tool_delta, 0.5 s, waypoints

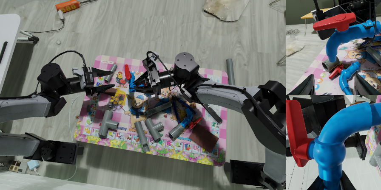R -60 576 202, -98 5 -20, 7 99 -8, 17. L -149 597 241, 96 15 23, 21 15 -97, 46. Camera 726, -5 96 29, 100 5 0

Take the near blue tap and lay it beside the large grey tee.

R496485498505495491483 L519492522502507509499
